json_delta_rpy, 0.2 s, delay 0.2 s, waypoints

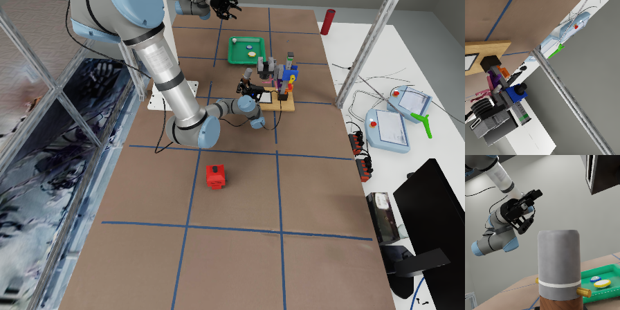R 420 33 112, -26 96 9, 92 27 -27, 37. L 354 335 342, 83 -55 -14, 51 63 58, 48. Camera 410 -1103 1005, -3 57 -82, 100 6 1

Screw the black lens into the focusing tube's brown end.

{"right": {"position": {"x": 61.1, "y": -26.7, "z": -34.9}, "rotation": {"roll": -1.4, "pitch": -17.2, "yaw": 8.0}, "grip": 0.00}, "left": {"rotation": {"roll": -0.6, "pitch": 0.2, "yaw": 0.0}}}
